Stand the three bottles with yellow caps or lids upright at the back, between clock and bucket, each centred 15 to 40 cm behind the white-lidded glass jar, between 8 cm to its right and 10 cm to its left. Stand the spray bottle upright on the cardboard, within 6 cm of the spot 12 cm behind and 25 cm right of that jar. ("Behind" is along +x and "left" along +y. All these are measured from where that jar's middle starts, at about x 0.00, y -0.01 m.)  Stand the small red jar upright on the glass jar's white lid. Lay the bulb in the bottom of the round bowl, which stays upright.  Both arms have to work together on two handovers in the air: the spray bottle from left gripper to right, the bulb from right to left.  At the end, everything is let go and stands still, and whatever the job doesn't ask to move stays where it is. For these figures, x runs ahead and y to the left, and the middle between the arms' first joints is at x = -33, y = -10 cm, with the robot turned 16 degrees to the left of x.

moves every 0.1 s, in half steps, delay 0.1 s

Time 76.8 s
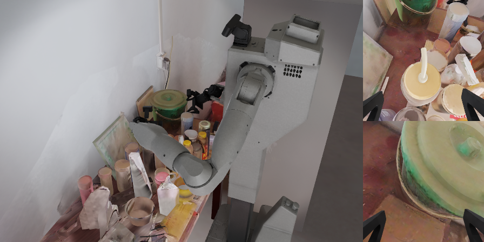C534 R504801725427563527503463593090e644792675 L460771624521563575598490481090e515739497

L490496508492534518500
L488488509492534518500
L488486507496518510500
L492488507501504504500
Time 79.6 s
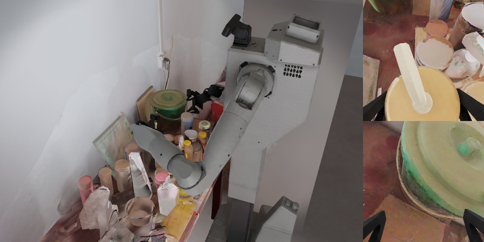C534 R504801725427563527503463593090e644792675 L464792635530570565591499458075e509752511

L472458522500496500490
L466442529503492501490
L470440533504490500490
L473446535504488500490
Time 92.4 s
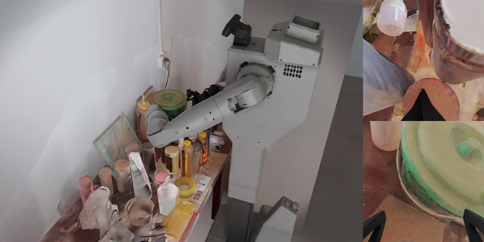C534 R504801725427563527503463593090e644792675 L499823676568573494481510402000e476750577

L485508500
L470506501
L460508503
L455508501
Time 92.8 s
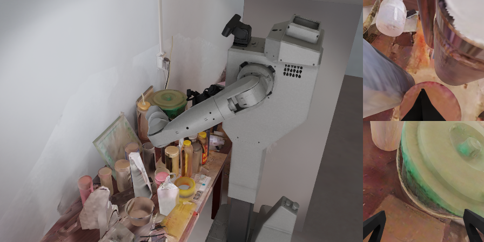C534 R504801725427563527503463593090e644792675 L498823677570572494481510402000e477750578

L456508498
L465506499
L474504500
L483490496
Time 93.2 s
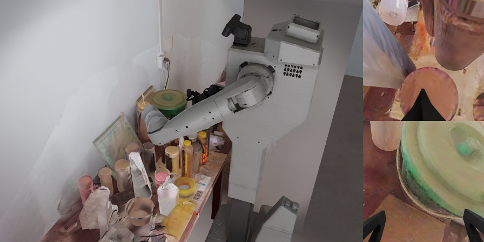C534 R504801725427563527503463593090e644792675 L491823678569572495482511402000e476749580

L490476491
L484464493500504504515
L477460496501508508515
L469468504501512514540
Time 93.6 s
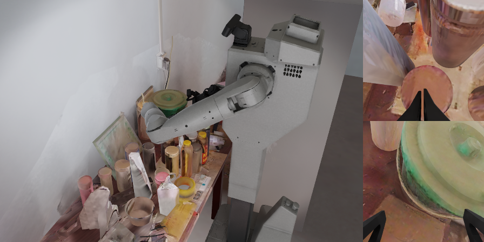C534 R504801725427563527503463593090e644792675 L488818678566574492477509403014e475746581

L469480508500514517540
L477490507500514517538
L491494506501508508519e490478513
L493500503500510511525e490480513
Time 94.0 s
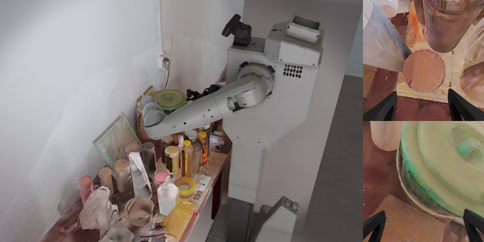C534 R504801725427563527503463593090e644792675 L483815679558580488470508405064e472742583

L486498501500512515519
L486494508500514517510
L488494509499518520500
L486498508496520523500
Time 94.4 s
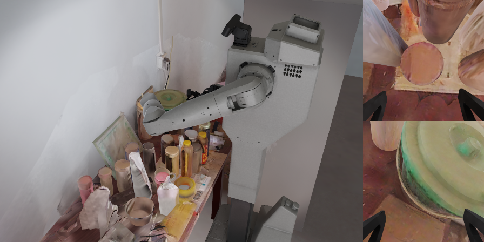C534 R504801725427563527503463593090e644792675 L481814680550585484463505407082e471739585

L493500503496514517500
L499498503499506507500
hold
L499504496
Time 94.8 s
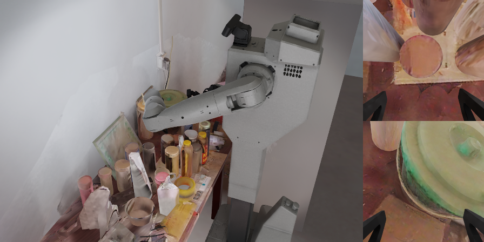C534 R504801725427563527503463593090e644792675 L480814681541589480455500411082e470738588

L498504494
L499502496
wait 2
L494498496499490498500
L488494496497478497500
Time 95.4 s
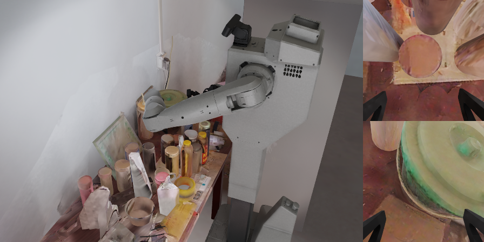C534 R504801725427563527503463593090e644792675 L480814681541589479455499410082e470738588

L480494493495470493500
L478494494498470490500
L478496494499472486500
L482500492498474484500
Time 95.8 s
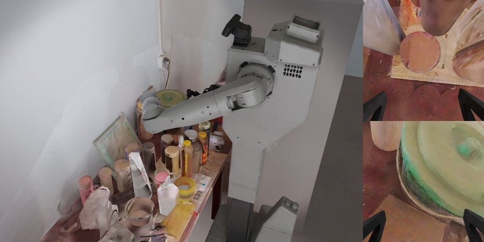C534 R504801725427563527503463593090e644792675 L477813680548587485471499404082e470738585

L501514491498484490500
L520528492499494496500
L541538494
L552550490
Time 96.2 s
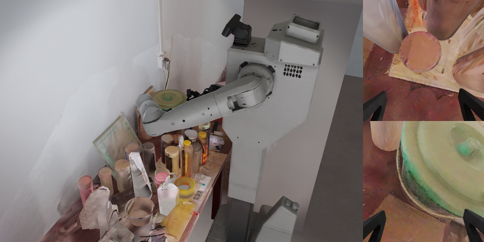C534 R504801725427563527503463593090e644792675 L476815679554584489481499402082e471740583

L554550489
L552548490
L543540494
L536534494e522538491
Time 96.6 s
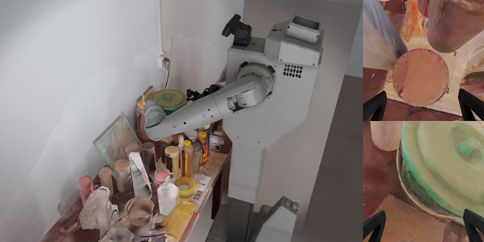C534 R504801725427563527503463593090e644792675 L488825677554583489481499402082e474746581

L526526496e522538491
L526522496
L515514494499500498472
L504504499500500500472
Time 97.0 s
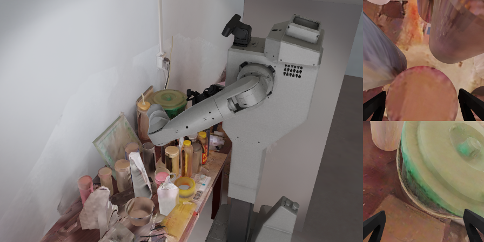C534 R504801725427563527503463593090e644792675 L493830676555583489481500402070e477750580

L497500499500500500485
L498500501500500500485
L498500501500498500485
L491482504
L485466506
L478442509
L475422519
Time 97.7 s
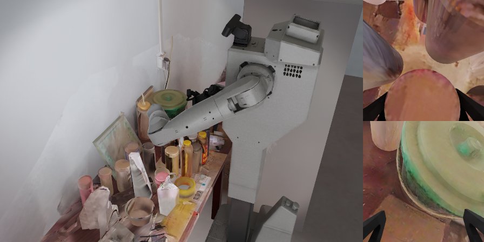C534 R504801725427563527503463593090e644792675 L491826675554583487480498402070e476748580

L477404522504496500490
L478396520503492501490
L482390514502486499490
L480390510502482499490
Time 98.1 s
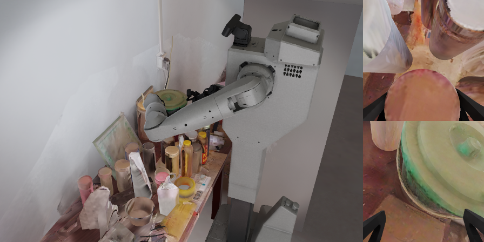C534 R504801725427563527503463593090e644792675 L487810678554583490484498401070e472742578

L486396503502480499490e469432471
L493400499502480499490e470428469
L501406491503484501490
L507414486503486501490
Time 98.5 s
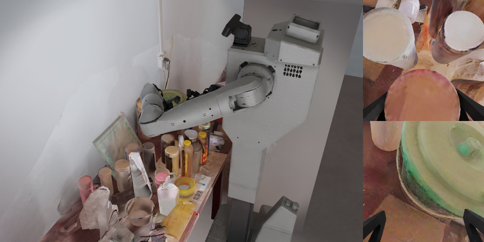C534 R504801725427563527503463593090e644792675 L486792678555583497497498400070e468732573

L518436480502490499490
L525452477501494497490
L516474487e494474481
L504484499e493478494
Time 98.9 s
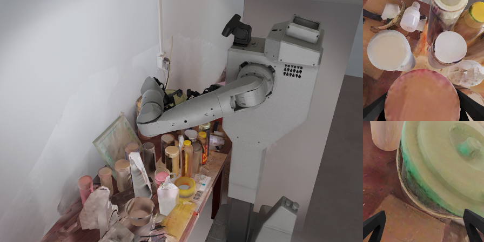C534 R504801725427563527503463593090e644792675 L489782674555583500503498400070e466727566

L494488507
L497488508
L500492504
L500492504
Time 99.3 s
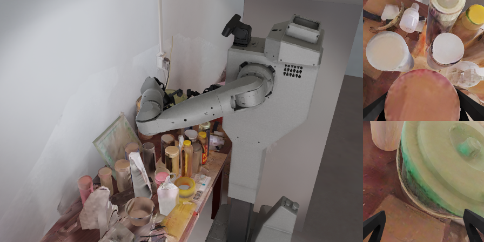C534 R504801725427563527503463593090e644792675 L489781674555583501504498400070e466725565

L500492504
L500494504
hold
hold
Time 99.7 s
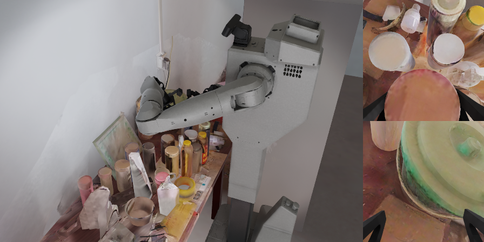C534 R504801725427563527503463593090e644792675 L489780674555583501504499400070e466724565

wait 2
L513492490500498500490
L525484481
L542478470500496500490
L543480463
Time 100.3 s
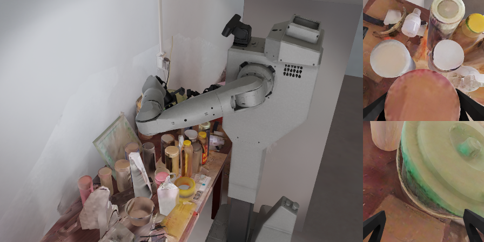C534 R504801725427563527503463593090e644792675 L493778673556583502505499400070e466724564

L546488460
L550494463500498500490
L552506464
L552518462
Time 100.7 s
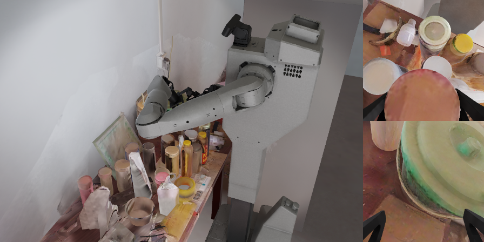C534 R504801725427563527503463593090e644792675 L502775667555583504507500400070e467723557

L532520472
L520526481498498501490
L514530488
L516530487
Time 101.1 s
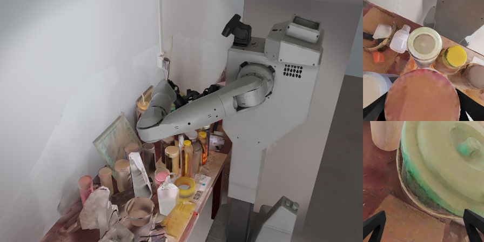C534 R504801725427563527503463593090e644792675 L509779663555584505508500400070e468726553

L514530486e513530488
L507528491e514532492
L506524493
L505522491
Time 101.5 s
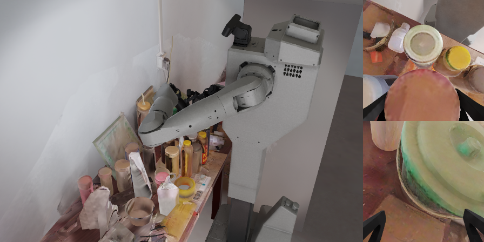C534 R504801725427563527503463593090e644792675 L511783662555583505508500400070e470729552

L500516494
L500516494
L500518496
L500520496
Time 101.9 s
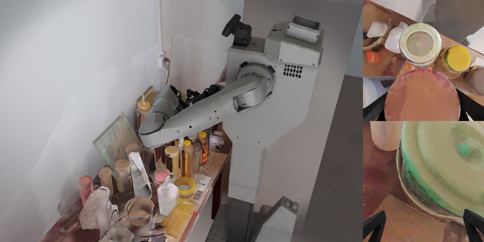C534 R504801725427563527503463593090e644792675 L511785661555583504508499400070e471731551

L500516496e509520496
L500510496e509518496
L503508497
L502506495
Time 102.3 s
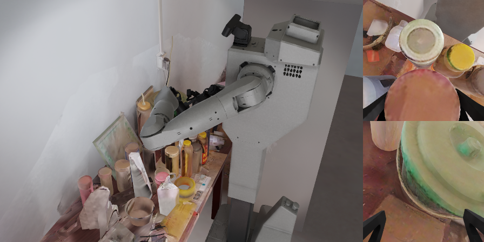C534 R504801725427563527503463593090e644792675 L511787662555583505509500400070e472733551

L500504496
L500504496
L499504496
hold
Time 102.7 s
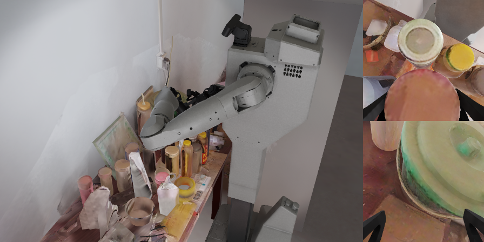C534 R504801725427563527503463593090e644792675 L511788661555583505509500400070e472733551

L501504497
L500508500
L500508500
L500508500
